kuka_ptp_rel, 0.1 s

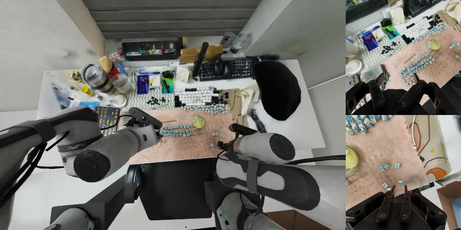R joints 2 11 4 -172 24 180 5, 267 -362 37, -6 1 -100, -41 -91 2, 31. L joints 121 -18 -155 -145 48 190 -52, 398 9 121, 33 -24 -91, -58 -82 1, 88. Camera 320 -65 714, 21 -5 -98, -7 -100 4

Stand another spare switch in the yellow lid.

R: PTP_REL {A1 -0.57, A2 0.60, A3 0.46, A4 0.12, A5 -0.04, A6 0.47, A7 -0.07}
R: GRIP(30.3)
L: GRIP(88.4)
